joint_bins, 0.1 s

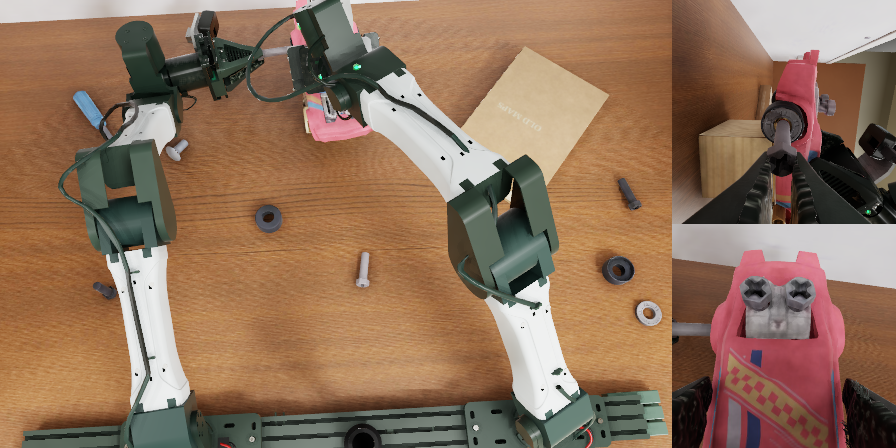R joints 29 135 117 -30 15 16, 557 18 144, 70 9 -71, 14 -99 1, 88. L joints 6 159 117 32 83 -81, 596 142 100, 23 -97 -2, 1 -1 100, 18. Camera 16 28 886, 33 -1 -94, -5 -100 -1

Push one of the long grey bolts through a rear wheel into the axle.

128 128 128 128 128 128 201 128 128 129 124 129 130 10
